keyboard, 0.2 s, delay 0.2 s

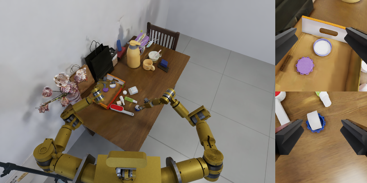R 50 1236 667, -38 85 36, 74 5 67, 64. L -261 1175 909, 11 64 76, 99 0 -14, 78. Camera 1334, 1 83 55, 100 -1 0

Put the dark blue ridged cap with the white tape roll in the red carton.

R> d64 r13 s25 k5 e7 l3 L> z2
